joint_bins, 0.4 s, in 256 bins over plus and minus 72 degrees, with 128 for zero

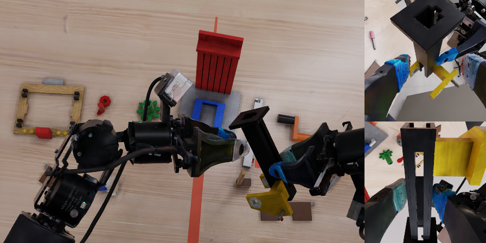R joints 44 71 -63 99 -80 -35 54, 227 -116 232, -5 74 -67, -74 43 52, 24. L joints -8 -19 20 100 -85 -14 61, 246 -51 259, 14 -97 -18, -50 -23 84, 50. Camera 45 9 909, 33 3 -94, 9 -100 0

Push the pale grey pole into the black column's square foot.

128 128 127 128 128 128 128 0 128 128 128 129 128 128 129 135
